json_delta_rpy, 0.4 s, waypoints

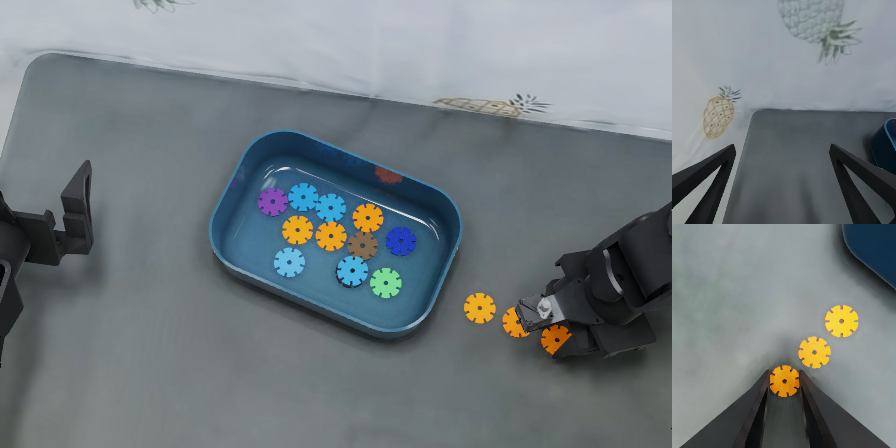R 368 -174 15, -26 34 -90, 88 46 -8, 30. L 436 353 114, 93 -2 -36, -1 -100 3, 99. Camera 100 10 1030, 33 5 -94, 15 -99 0

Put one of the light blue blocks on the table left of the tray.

{"right": {"grip": 0.45}, "left": {"position": {"x": 1.2, "y": -38.2, "z": -3.5}, "rotation": {"roll": 0.0, "pitch": 9.3, "yaw": -13.5}, "grip": 0.39}}
